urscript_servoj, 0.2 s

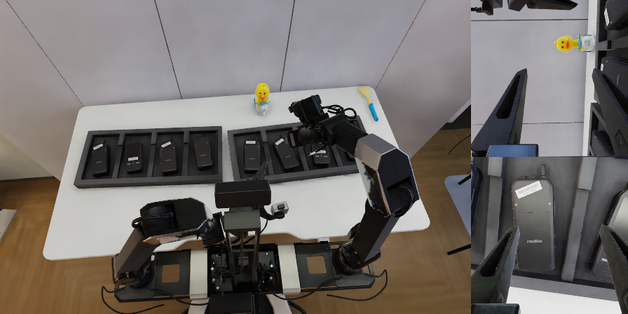R joints 23 102 -75 34 -4 9, 347 -199 116, 49 11 -86, 21 -98 -1, 70. L joints -77 121 -40 -80 49 89, 226 -75 135, 89 -46 0, 0 0 -100, 59. Camera -161 11 890, 50 -1 -86, -5 -100 -2
servoj([0.3934, 1.7734, -1.3147, 0.5910, -0.0634, 0.1553]) # right
rq_move(69) # right
servoj([-1.3448, 2.1082, -0.6928, -1.3969, 0.8598, 1.5537]) # left
rq_move(99) # left

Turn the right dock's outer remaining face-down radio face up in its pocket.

servoj([0.4382, 1.7767, -1.3168, 0.5858, -0.0808, 0.1792]) # right
rq_move(67) # right
rq_move(96) # left
